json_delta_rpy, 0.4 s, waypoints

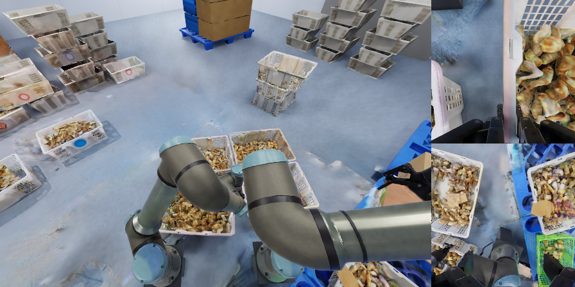R 111 -527 745, -6 19 -98, -94 -34 -1, 88. L 324 -109 172, -21 3 -98, 10 100 1, 15. Camera -41 8 1238, 63 -1 -78, -3 -100 -1

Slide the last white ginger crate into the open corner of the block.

{"right": {"position": {"x": -0.2, "y": 0.1, "z": -0.3}, "rotation": {"roll": 0.2, "pitch": 0.0, "yaw": 0.0}}, "left": {"position": {"x": 9.9, "y": -8.5, "z": 2.9}, "rotation": {"roll": -0.6, "pitch": -0.2, "yaw": 0.2}, "grip": 0.00}}
